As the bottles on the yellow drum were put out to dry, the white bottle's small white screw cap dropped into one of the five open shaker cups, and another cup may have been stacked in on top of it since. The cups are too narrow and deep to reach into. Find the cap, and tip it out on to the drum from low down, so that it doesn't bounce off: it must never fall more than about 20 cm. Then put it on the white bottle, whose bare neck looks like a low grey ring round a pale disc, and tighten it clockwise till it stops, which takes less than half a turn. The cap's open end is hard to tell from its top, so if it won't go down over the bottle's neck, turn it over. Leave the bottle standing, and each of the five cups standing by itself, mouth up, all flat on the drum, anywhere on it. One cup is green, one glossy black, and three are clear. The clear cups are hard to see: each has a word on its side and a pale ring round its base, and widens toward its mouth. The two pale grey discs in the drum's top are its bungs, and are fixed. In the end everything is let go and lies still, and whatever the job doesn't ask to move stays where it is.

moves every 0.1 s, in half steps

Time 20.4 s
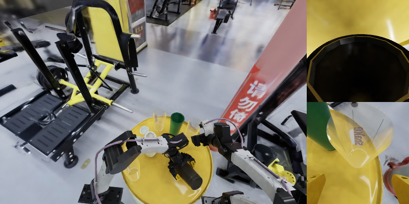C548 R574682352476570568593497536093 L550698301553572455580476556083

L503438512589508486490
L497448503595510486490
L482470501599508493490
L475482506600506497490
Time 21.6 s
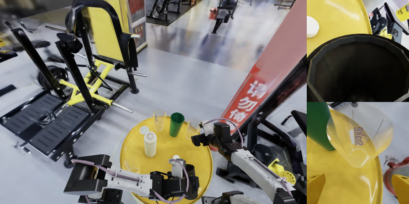C548 R574682352476570568593497536093 L547686294567559546574441467083

L449452509610488509490
L444454506611486515490
L438462501609482524490
L433478496608478534490
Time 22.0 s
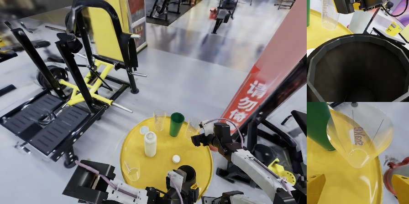C548 R574682352476570568593497536093 L545679291569528567572459443083

L431488489596474537490
L430490485584474536490
L437510487564474533490
L442532492551476530490
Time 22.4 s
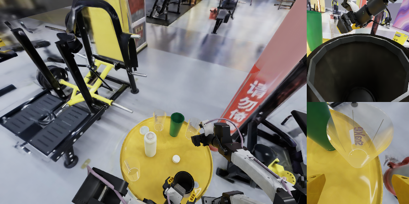C548 R574682352476570568593497536093 L540677286564507577576482438083

L452554498537480530490
L457564503528484530490
L466554505518488520490
L472546505512490514490
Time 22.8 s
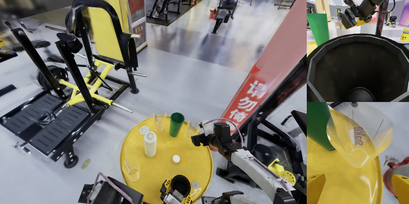C548 R574682352476570568593497536093 L537687286560504580580496440083

L476538502509492512490
L476534502508492508490
L478528502508492506490
L478528502509492510490
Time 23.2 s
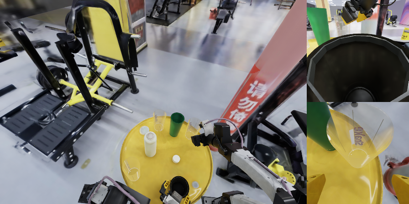C548 R574682352476570568593497536093 L537692286560503580580496440083

L478518502509492510490
L480514501507492511490
L479514499507494511490
L481514499507494511490
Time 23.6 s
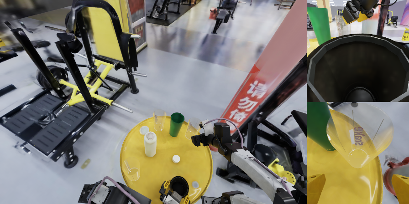C548 R574682352476570568593497536093 L537692286559503580581496441083

L481514499507494511514
L482514501507494511512
L484510500506496509509
L486500502
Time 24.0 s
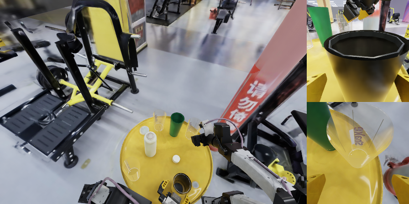C548 R574682352476570568593497536093 L535694286558504581581501442094

L492498502
L496496501
L499496502
hold
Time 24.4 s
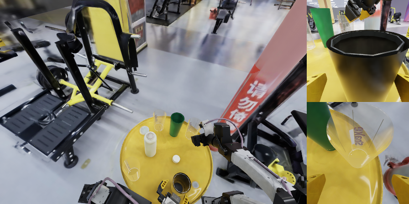C548 R574682352476570568593497536093 L534694286557503582582503443094

hold
hold
hold
R503496479498498499500 L489494480501508504500
R506492457498494499500 L477490460504514507500
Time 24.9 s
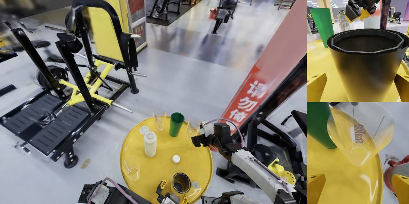C548 R575682349477571566593497536093 L533695285559504581581506441094

R486498444498482499496 L470484448504520507500
R465510443498472499500 L472472447501520504500
R433534424493452498488 L484474469500512502500
R408548406489436499490 L494478485497506497500
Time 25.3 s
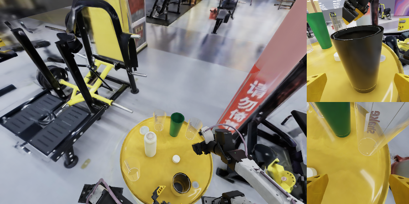C548 R570685338469573561587496549083 L528694278566505575574512434094

R393552397489426499489 L501484496497502495500
R390552400489422499493 L501486498497502495500
R404548413490432501500 L503484497497502495500
R420544428492444502500 L503486497
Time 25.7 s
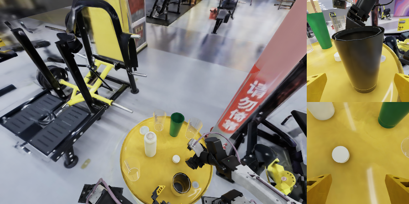C548 R555693323452577542564498577074 L528693278566505575574511434094

R435546457492462502500 L503488495
R445548479494476501500 L503492497
R465536490494486501500 L501496498
R482522488494492501500
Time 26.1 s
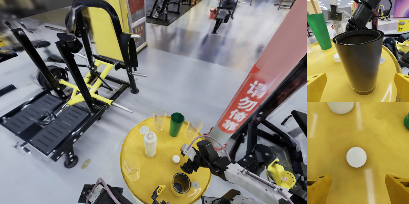C548 R548699320447578534554500584074 L528692278566505575574510434094

R492508492
R490504494
R490504494
R490504494
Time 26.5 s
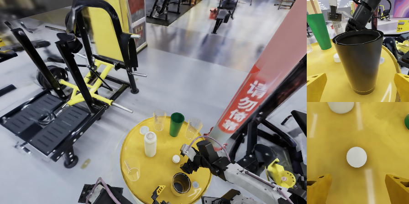C548 R548699320447578534554500584074 L528692278567505574574510433094

R492504494
R495504495
R495502497
hold
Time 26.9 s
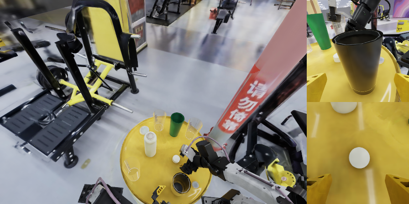C548 R547700319446577532552501585074 L528692278567505574574510433094

hold
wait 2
R492520508
R483542515
R479558514497502497493
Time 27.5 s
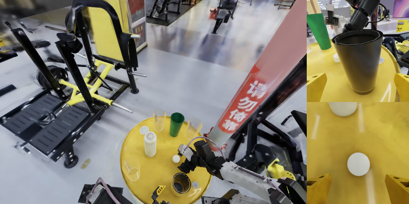C548 R544703321444576533551501586073 L528692278567505574574510433094

R480562511495504495493
R483550515497506495494
R487544516499506494500
R492534517499506496500
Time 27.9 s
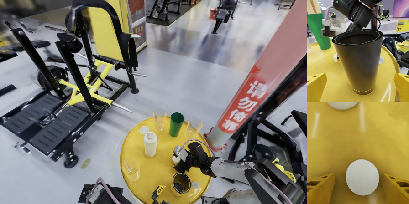C548 R540712323444577531550502586066 L528692278567505574574510433094

R494528516499506496500
R497514513501506496500
R501506510501506496500
R504506507499506494500
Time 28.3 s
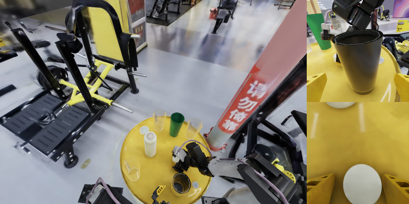C548 R538713324443576532550502586066 L528692278567505574574510433094

R506506507499506494500
R504506507499506494500
R506506507499506496492
R506506507499506496492
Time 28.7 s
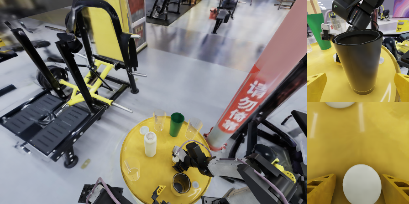C548 R538713324444576532551501586060 L528692278567505574574510433094

R506506507499504496500
R505506505
R503506505
R503504505
R505506505499504496476 L496494499507500513500
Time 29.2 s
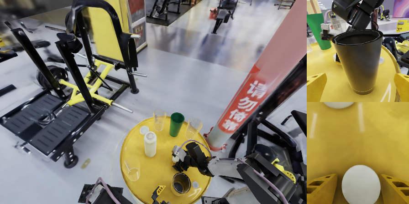C548 R538714324444576533551501586052 L528692278567505574573512433094

R505506505499504496476 L491488498517502525500
R504504501497502497488 L485474498528504538500
R504504501497502497491 L479470497538506552500
R502504501497502497491 L473466499546510560495
